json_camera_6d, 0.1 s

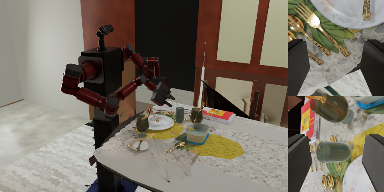R 193 41 1784, 74 55 39, -42 83 -37, 46. L 105 1 2006, 2 96 27, -95 10 -29, 46. Camera 859, 0 -94 -34
{"right": {"position": [0.193, 0.041, 1.784], "rotation": [0.527, -0.109, -0.843, -0.419, 0.829, -0.370], "gripper": 0.046}, "left": {"position": [0.105, 0.001, 2.006], "rotation": [0.303, 0.252, -0.919, -0.953, 0.096, -0.288], "gripper": 0.046}}

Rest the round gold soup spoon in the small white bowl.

{"done": true}
